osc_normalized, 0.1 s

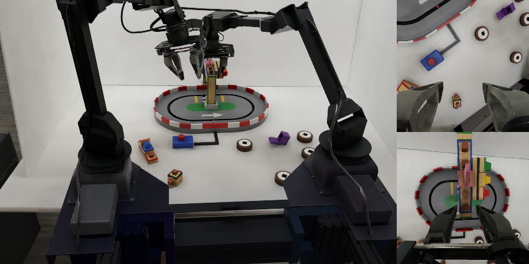R 515 -18 163, 27 -5 -96, -3 -100 4, 47. L 271 74 260, -9 -29 -95, -54 -79 29, 55. Camera -723 124 713, 84 -6 -55, -7 -100 0

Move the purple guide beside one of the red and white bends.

[-0.062, -0.097, 0.000, 0.045, 0.041, -0.133, -0.42, 0.000, 0.000, 0.000, 0.000, 0.000, 0.000, -0.63]
